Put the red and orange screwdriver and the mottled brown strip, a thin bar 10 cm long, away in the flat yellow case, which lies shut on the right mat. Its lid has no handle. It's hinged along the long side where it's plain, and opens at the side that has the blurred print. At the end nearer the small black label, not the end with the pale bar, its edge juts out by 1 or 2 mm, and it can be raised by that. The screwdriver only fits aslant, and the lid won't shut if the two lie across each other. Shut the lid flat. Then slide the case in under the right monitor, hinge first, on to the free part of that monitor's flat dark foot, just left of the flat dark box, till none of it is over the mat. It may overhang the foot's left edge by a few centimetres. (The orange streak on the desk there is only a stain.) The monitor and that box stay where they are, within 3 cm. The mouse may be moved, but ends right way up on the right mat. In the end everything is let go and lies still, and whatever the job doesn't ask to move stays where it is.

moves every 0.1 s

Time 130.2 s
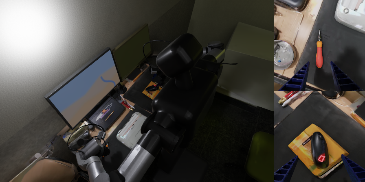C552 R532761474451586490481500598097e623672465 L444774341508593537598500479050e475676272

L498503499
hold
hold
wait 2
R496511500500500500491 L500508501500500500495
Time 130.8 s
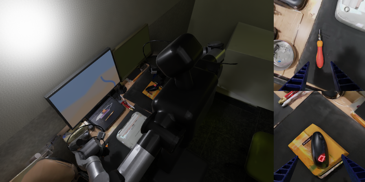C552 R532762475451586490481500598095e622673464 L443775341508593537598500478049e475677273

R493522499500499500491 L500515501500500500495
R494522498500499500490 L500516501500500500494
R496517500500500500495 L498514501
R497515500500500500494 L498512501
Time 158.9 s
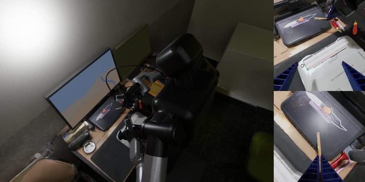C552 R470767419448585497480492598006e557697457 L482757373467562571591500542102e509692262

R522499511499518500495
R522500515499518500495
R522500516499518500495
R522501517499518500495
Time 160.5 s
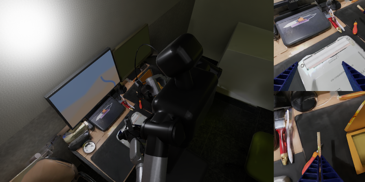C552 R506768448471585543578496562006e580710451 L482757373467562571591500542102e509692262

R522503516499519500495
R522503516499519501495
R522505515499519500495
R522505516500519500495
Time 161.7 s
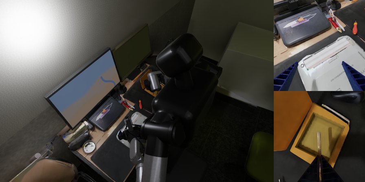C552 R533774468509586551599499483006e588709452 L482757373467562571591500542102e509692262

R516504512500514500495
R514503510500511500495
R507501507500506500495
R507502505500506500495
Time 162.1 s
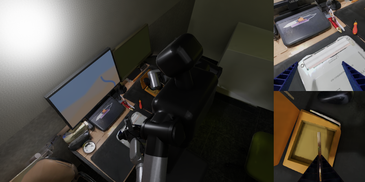C552 R538775471516585549595500470006e589708454 L482757373467562571591500542102e509692262

R508503504500506500495
R508502505500506500495
R507502504499505500495
R506502503499504500495e501492509
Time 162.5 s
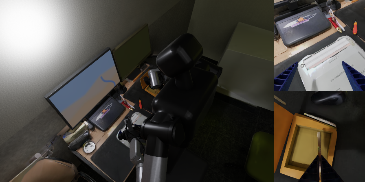C552 R541776473520586548593500463006e590707454 L482757373467562571591500542102e509692262

R506502503500504500495e500490511
R504500505501503500495
R504501503500504500495
R502501502
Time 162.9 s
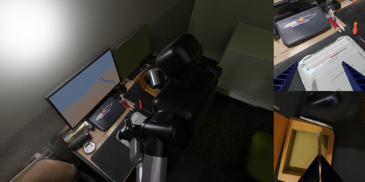C552 R542776474522585547591500458006e590705457 L482757373467562571591500542102e509692262

Re500496504
Re500496504
hold
hold
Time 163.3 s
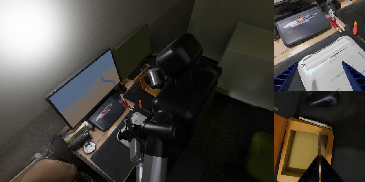C552 R543776474522586547590500457006e590704457 L482757373467562571591500542102e509692262

hold
R497506499500498500495
R494513498500495500495
R496515498500496500495
R498514499
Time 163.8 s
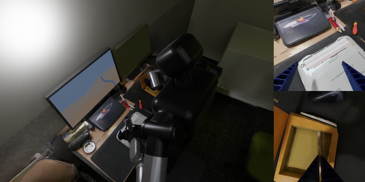C552 R541780474520585548592500461006e589705457 L482757373467562571591500542102e509692262

R500514499e496497503
R501514498e496497504
R501507501500500500514
R500502500500500500508
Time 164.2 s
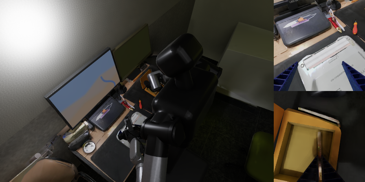C552 R541784474520586548592500461011e588704458 L482757373467562571591500542102e509692262

R501501500500500500505
hold
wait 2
R501481499
R501462499
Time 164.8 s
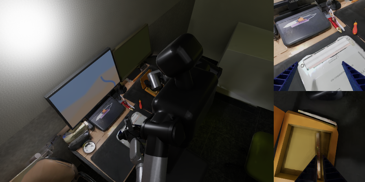C552 R542780474521586547592499461014e588704458 L482757373467562571591500542102e509692262

R486470490497496501509
R475487479495492502509
R473495475494491502506e481495505
R474497475494491501511e479493507
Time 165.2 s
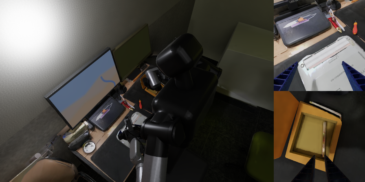C552 R534774466515589543595498470024e584702460 L482757373467562571591500542102e509692262

R473496476494490501510
R474498475494490501506
R474499475494491502511
R473500473493491502511e478494502
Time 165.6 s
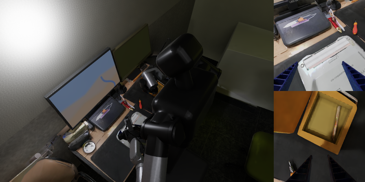C552 R524774455509593536599497483039e576701460 L482757373467562571591500542102e509692262

R474500474494491501506e477491504
R474499478495490501509
R474500475494490501508
R476500477495492502505
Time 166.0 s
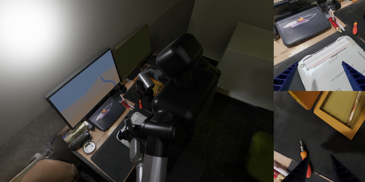C552 R514774446503596529600498497049e568699460 L482757373467562571591500542102e509692262

R485500485497495501500e485491502
R488501488497496500500e486489504
R487500491498495501500
R488501488497495501500
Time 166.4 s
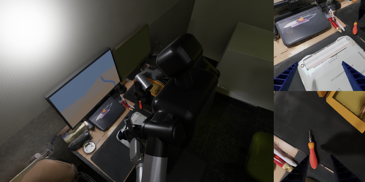C552 R509775440500597525600499503049e563697460 L482757373467562571591500542102e509692262

R490501489497496500500
R491500492498497500500e490492502
R492500493e490491503
R494500497500498501500
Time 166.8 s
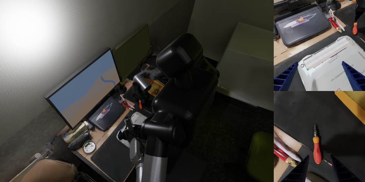C552 R506775437499597523600499507049e560696460 L482757373467562571591500542102e509692262

R495500495
R495500494499498500500
R494500495498498500500
R495500495e494492503
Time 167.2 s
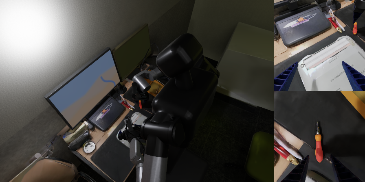C552 R505776435499598521600499509049e558695459 L482757373467562571591500542102e509692262

R496499497e495493503
R498498501
hold
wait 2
R500511498500498501493
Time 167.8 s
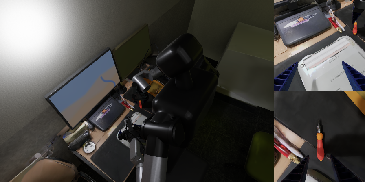C552 R504776435498598521600500509048e557694459 L482757373467562571591500542102e509692262

R501523496500496501494
R504527495500497499491
R502522497500499499495
R501512498500500500460
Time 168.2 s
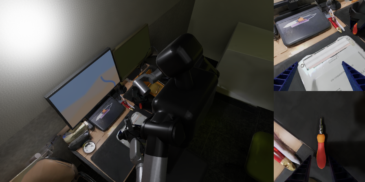C552 R504784435497598521599500512033e558697457 L482757373467562571591500542102e509692262

R502504498500500500461
R500501498499500500475
R501501498499500500483
R501501498500500500483
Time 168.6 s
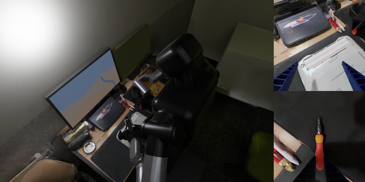C552 R504785434497598521599500512019e558697458 L482757373467562571591500542102e509692262

R501501499500500500483
R501483499
R501466498
R496473499
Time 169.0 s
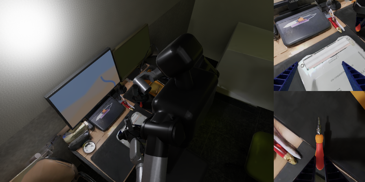C552 R505777434498598521599500512019e558695459 L482757373467562571591500542102e509692262

R497491499
hold
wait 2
R508493511500501500490
R515486522500503500490
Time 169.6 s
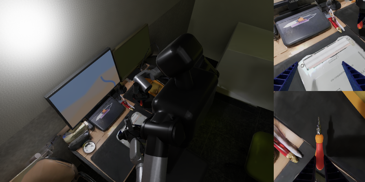C552 R507774437497598521599500511019e560693462 L482757373467562571591500542102e509692262

R516486523500503500490
R517490522499503500490
R520493525500503500490
R518495524500503500490
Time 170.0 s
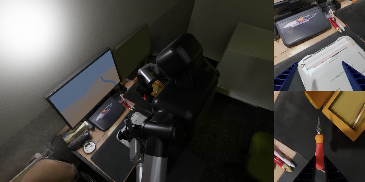C552 R514770448499598521600500507019e569688468 L482757373467562571591500542102e509692262

R518498523499503500490
R519500527500504500490
R519500525500503500490
R518502524499503500490
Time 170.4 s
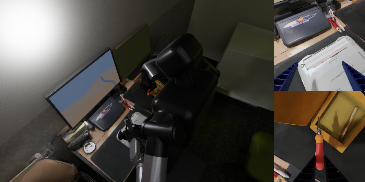C552 R521770458499598521600500502019e578684472 L482757373467562571591500542102e509692262

R519504525500503500490
R518505524500503499490
R511504513
R508504511500502500490
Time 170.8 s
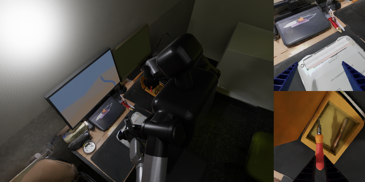C552 R527771466500598521600500499019e585680474 L482757373467562571591500542102e509692262

R508506511
R510506513500502500490
R508505509
R506504507
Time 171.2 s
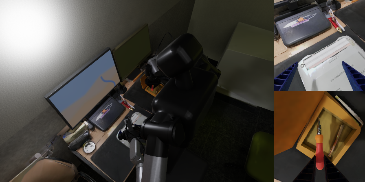C552 R530773470501598521600500498019e588679474 L482757373467562571591500542102e509692262

R504503506500501500490
R504503505
R504503504
R504503504
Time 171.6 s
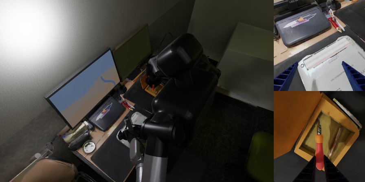C552 R531774472501598521600500497019e589679474 L482757373467562571591500542102e509692262

R504502505500501500490
R503502504
R502502502
hold
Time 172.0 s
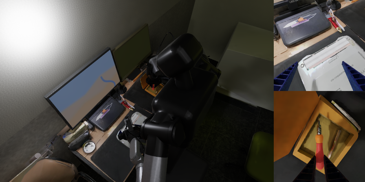C552 R532774473501598521600500496019e590679474 L482757373467562571591500542102e509692262

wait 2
R502508500
R502515500
R502518499
R501516499
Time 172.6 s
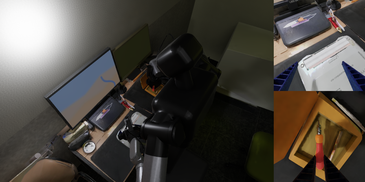C552 R532779474501598521600500496019e590681473 L482757373467562571591500542102e509692262

R501515499
R500515498
R500509498500500500514
R500504498500500500512
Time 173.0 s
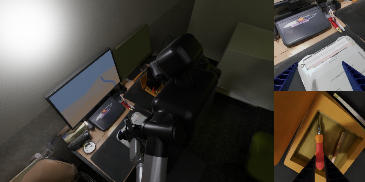C552 R532783474501598521600500496024e589683472 L482757373467562571591500542102e509692262

R500501499500500500509
hold
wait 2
R500487498
R499473498
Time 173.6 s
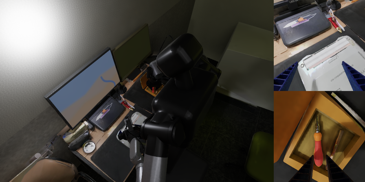C552 R533780473501598521600499495029e588683473 L482757373467562571591500542102e509692262

R488467500504503499500
R480471498508507498500
R472474493511508499500e467512495
R471476494513509498500e460513492
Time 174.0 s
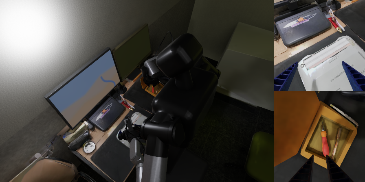C552 R526769472508594533599497484029e579683472 L482757373467562571591500542102e509692262

R469476492512509498500
R469476494513509497500
R470476494513510497500
R471477494513510497500e447489484
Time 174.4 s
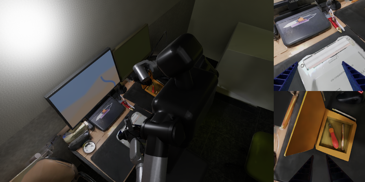C552 R514760469518586547595498469029e560685466 L482757373467562571591500542102e509692262

R471476496513510497500e445475484
R471475497513510497500
R482484500508506499500
R494494502503501500500
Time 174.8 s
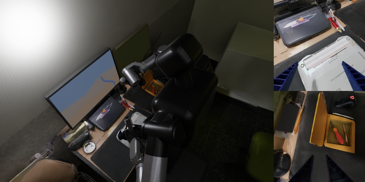C552 R506753467525579555591500459029e543678460 L482757373467562571591500542102e509692262

R501499502
hold
hold
R494501512
R487503523
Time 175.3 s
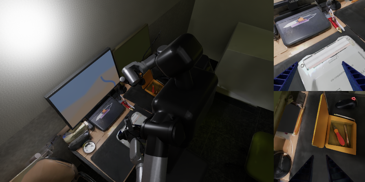C552 R504753470525579556591499459029e543677461 L482757373467562571591500542102e509692262

R495506525
R505509519e503490506
R514507510502501499494e503488507
R515499504505500498494
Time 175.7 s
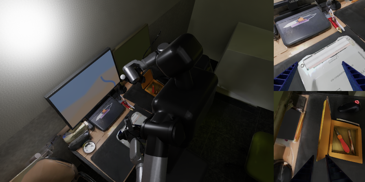C552 R507756477526578557591500458026e544674462 L482757373467562571591500542102e509692262

R519499491505498497500
R523500484506497497500
R525507480506492497504e497498499
R523511479506488497500e494497497
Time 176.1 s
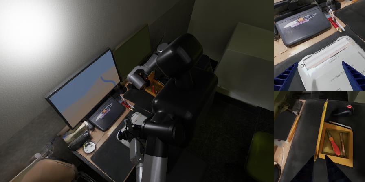C552 R516757471525571565593501464026e544675462 L482757373467562571591500542102e509692262

R519514481506484497512
R515518480505482498510
R514524480502482498515
R512527480500483498510e494509491
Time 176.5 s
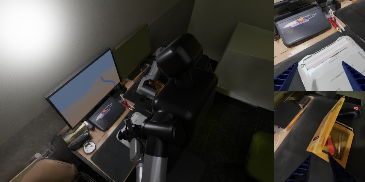C552 R522765463509567574599500487042e543679460 L482757373467562571591500542102e509692262

R509527483500486499510e493509490
R505524487500488500506
R505522491500494500505
R504520493
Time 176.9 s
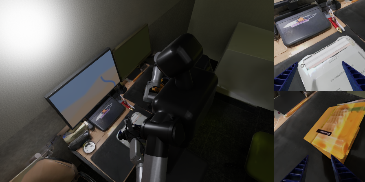C552 R524774459499567574600500501051e542683456 L482757373467562571591500542102e509692262

R499516494
R498513493
R497508488e503514492
R498505484e502514491
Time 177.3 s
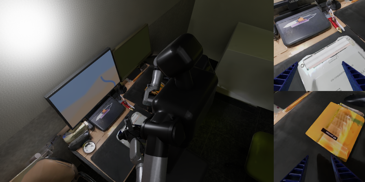C552 R523778455499566575600500501051e542687454 L482757373467562571591500542102e509692262

R504497484492500500500
R508490487486500500500
R511489496486495499505
R513493498487489498505
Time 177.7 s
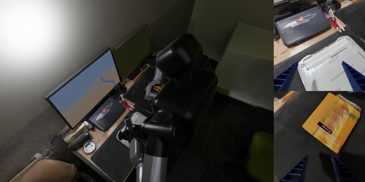C552 R527776452497578562600499506054e548682461 L482757373467562571591500542102e509692262

R516496503489485498508
R516498504490484498506e539486527
R518499505490484498508e547488525
R520501503489486498506
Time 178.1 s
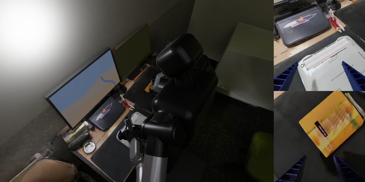C552 R533775454487587548596499529064e564675472 L482757373467562571591500542102e509692262

R519500505490485498508
R518500507491484498506e548481514
R516499509497483500507e548491508
R517500509501484502505
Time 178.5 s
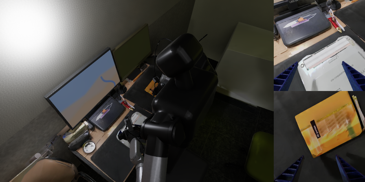C552 R539775458477590537585501552073e581668477 L482757373467562571591500542102e509692262

R518502507502483502507
R519502510503482501505e541493499
R519502510502482501507e544492497
R517502510502484502505
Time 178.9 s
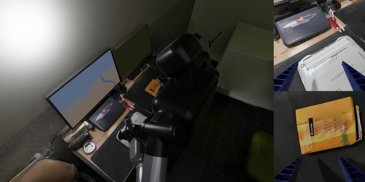C552 R545775462464588532568501573081e596664477 L482757373467562571591500542102e509692262

R511502507502490501500
R510504506501495500500
R506504507500496500500e518500495
R509505508500497499500e519501495
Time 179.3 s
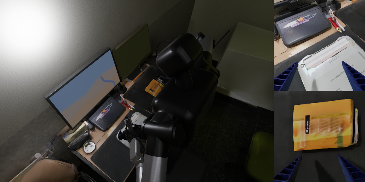C552 R549776464461587530561500579082e603662476 L482757373467562571591500542102e509692262

R506503506
R504503505501498501500
R503503505
R505503504500498500500
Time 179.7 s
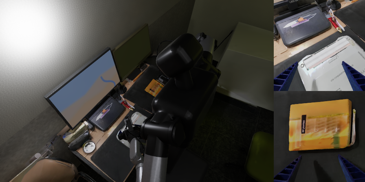C552 R550777466460587529559500581082e606662475 L482757373467562571591500542102e509692262

R505503504
R505502504501498500500
R503502502e507501498
R502501500
